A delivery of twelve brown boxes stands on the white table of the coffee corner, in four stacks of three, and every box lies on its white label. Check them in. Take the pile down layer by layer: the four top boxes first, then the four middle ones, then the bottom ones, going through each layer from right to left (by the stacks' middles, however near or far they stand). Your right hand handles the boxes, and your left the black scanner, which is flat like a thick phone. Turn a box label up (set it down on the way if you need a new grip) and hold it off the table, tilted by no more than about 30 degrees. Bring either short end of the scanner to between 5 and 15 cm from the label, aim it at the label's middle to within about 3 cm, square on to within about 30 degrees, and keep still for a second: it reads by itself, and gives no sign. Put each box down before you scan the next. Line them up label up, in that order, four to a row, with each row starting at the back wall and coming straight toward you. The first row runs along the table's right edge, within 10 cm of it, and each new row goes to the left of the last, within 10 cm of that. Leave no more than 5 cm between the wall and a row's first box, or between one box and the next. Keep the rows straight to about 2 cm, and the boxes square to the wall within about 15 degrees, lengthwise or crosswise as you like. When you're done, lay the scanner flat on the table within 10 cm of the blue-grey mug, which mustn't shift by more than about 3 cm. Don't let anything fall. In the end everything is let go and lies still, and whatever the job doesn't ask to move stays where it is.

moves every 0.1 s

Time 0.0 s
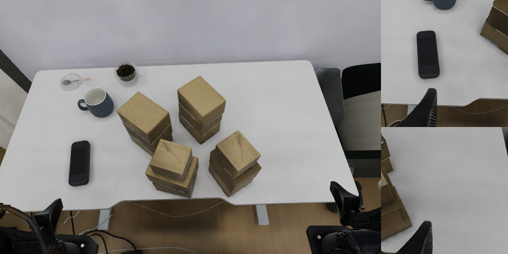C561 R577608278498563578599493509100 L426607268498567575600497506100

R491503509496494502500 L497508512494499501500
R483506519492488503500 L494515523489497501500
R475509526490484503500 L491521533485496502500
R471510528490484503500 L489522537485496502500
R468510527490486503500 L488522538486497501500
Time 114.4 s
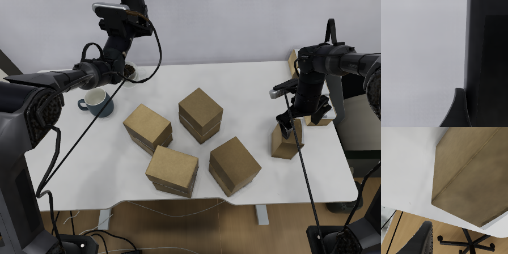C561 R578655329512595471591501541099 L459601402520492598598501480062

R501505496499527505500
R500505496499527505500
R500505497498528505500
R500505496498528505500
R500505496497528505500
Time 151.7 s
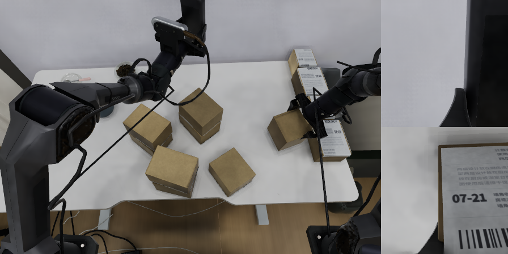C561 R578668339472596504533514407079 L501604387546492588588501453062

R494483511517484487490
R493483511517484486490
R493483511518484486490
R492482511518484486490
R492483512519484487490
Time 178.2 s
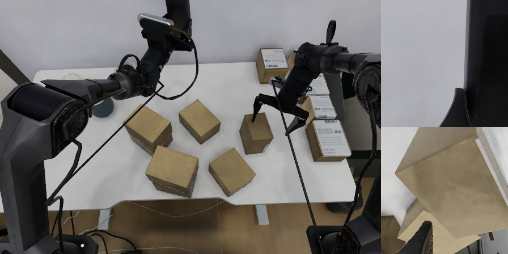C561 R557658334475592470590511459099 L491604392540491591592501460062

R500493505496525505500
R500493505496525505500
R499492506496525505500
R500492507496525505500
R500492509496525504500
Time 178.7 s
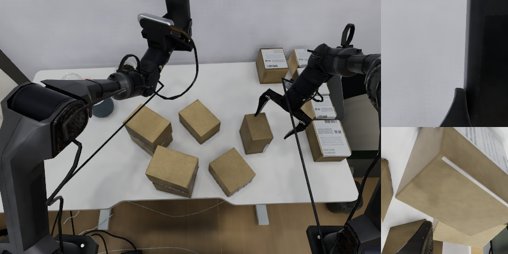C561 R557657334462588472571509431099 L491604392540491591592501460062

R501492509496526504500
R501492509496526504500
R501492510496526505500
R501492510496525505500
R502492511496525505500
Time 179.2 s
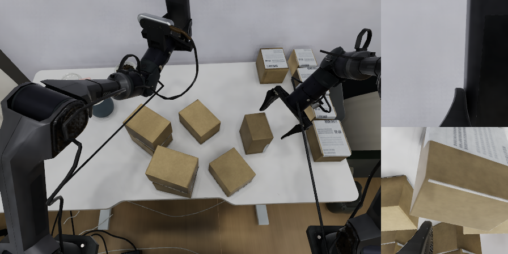C561 R558656336450584479544504410099 L491604392540491591592501460062

R502491511496525504500
R502491511496526504500
R502491511496526504500
R502493509498518503500
R501494508500510502500
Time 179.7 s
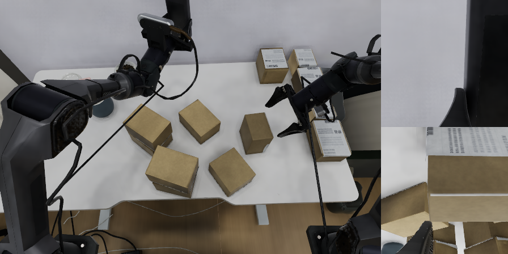C561 R559655337443581488517497401099 L491604392540491591592501460062

R500495507501505501500
R500495506502503501500
R500495506502503501500
R500495506502503501500
R500496505
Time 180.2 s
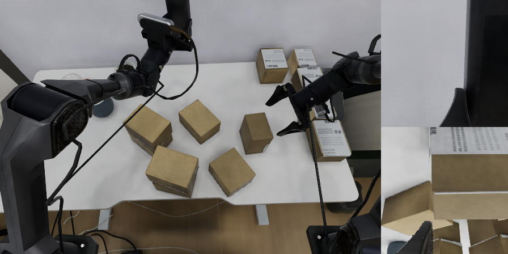C561 R558654338442581490514498401099 L491604392540491591592501460062

R501497503
R501498502
hold
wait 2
R496509500500499500500
R492518499
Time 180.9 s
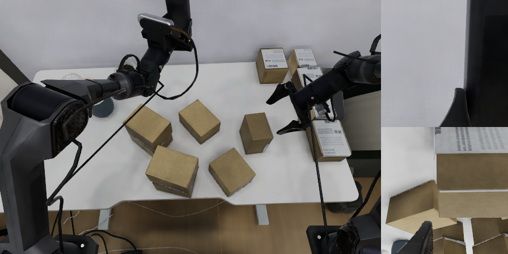C561 R559654339442581492512499401099 L491604392540491591592501460062

R490522498
R489524496500497500500
R489522495499496500500
R490521496500497500500
R490521495
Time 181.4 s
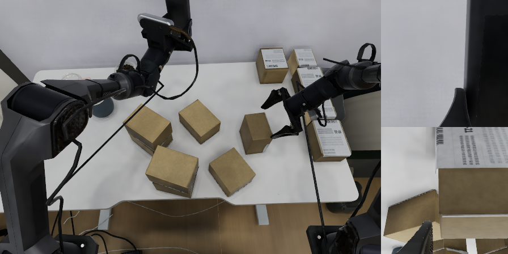C561 R556661339442581492512499401099 L491604392540491591592501460062

R490521496
R490521496
R490521496
R490521495
R490521495
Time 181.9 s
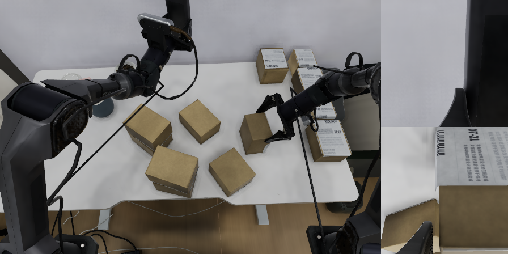C561 R553668339442581493512500401099 L491604392540491591592501460062

R490521495
R490521495
R492516495
R494510495
R496506495499497501466
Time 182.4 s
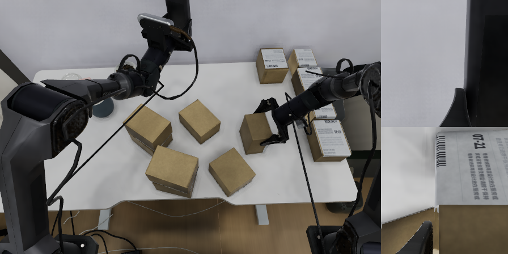C561 R551672339442581493512500401094 L491604392540491591592501460062

R497505495499497501466
R497505495499497500477
R496505495499497500478
R497505495499498500479
R497504496499498500479
R498492496500496499490
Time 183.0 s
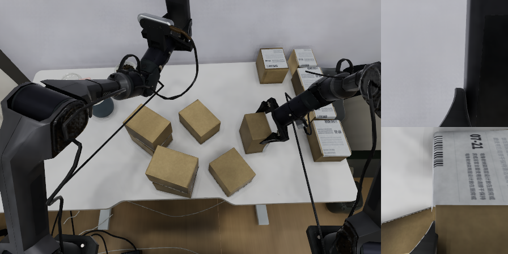C561 R551672339442581493513500401087 L491604392540491591592501460062

R498480497502495497490
R498478499506492493490
R499477504511489489490
R501479510515488487490
R502481513517488487490
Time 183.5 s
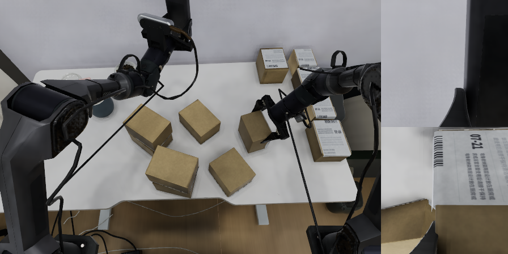C561 R549668338452588493529508405087 L491604392540491591592501460062

R503481515518488487490
R503481516519488487490
R503482517520487487490
R503482519520487487490
R504484519520487487490
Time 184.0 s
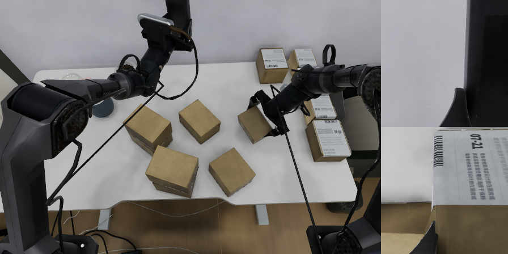C561 R549665341467594505549521415087 L491604392540491591592501460062

R504484520521487487490
R503486519521486488490
R502487521522486488490
R501488520523486488490 L513501498498504499490
R501488520523487489490 L527502496496507498490
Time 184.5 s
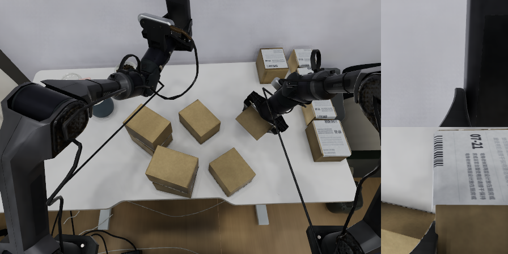C561 R549666345479595521569530434087 L492604392541492591591500459062

R501488520523487489490 L538503494495509497490
R502488520524487488490 L545506492494511498490
R501487520524488488490 L544509492493511498490
R501486520524488488490 L542511492492511498490
R500484520523489487490 L541510491492510498490
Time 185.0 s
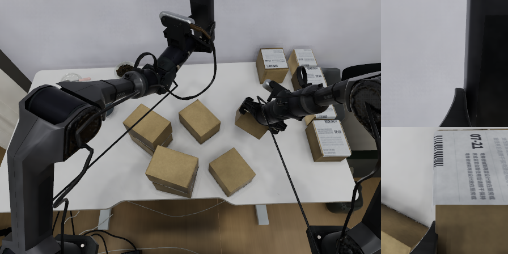C561 R548667348488590541585531458087 L509605389553496585584493447062

R499484520523488487490 L541510490493510499490
R499485519523488485490 L541509489493509499490
R499486518522490486490 L540509488493509499490
R499486518521490485490 L540509487492509499490
R499486518521490485490 L539509486492508499490
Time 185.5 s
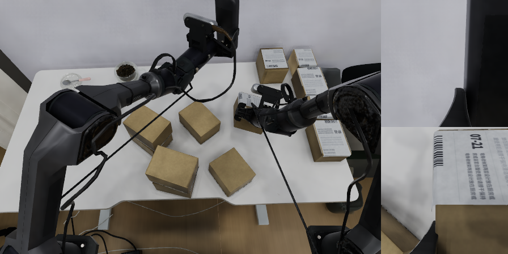C561 R547667351494580560596520482087 L525607385563502578577486438062

R501485516516495490490 L526507490495506500490
R502485515516496491490 L523507491495505500490
R502485514515496492490 L522506492495504500490
R502485514515496492490 L522506492495504500490
R501484513512497495490 L516505494497503500490
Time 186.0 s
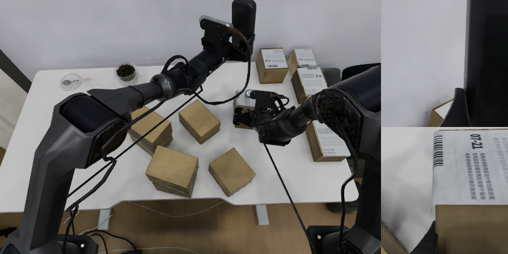C561 R547668353499572570599508493087 L535609381568506573573482434062

R500484513512497496490 L514505494497503501490
R500484512512497496490 L512505495497503501490
R500484512511497496490 L511504496497502500490
R499484512511497497490 L511504496498502500490
R499484511510497497490 L510504496
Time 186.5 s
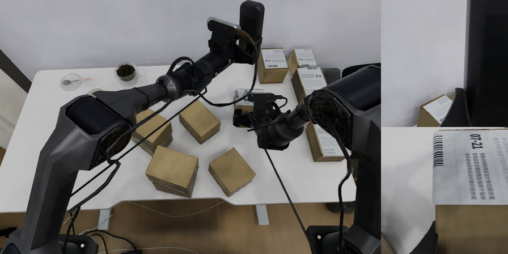C561 R547667354500567575600502498087 L539610379570508571571480432062

R498484511510498498490 L510504496498502500490
R498484511510498498490 L510504496497502501490
R498484511510498498490 L508503497
R499483510509499499490 L505503499
R499483510507499500490 L503503500
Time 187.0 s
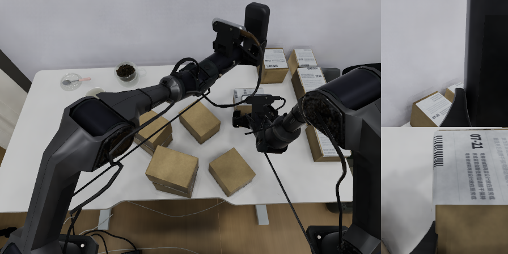C561 R547667355500563577600498501087 L542610377571509569569479431062

R499484509506499501490 L502503501
R499484509506500501490 L501502501
R499484509506500502490 L501502501
R499485508506500502490 L501501500
R499488507505500502490
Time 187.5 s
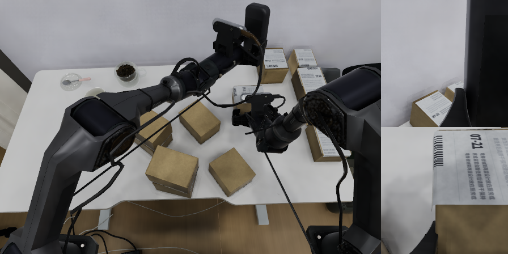C561 R546665356499560580600498503087 L542611378571510569570479431062

R500492504503500501490
R501496502
R502499501
hold
hold
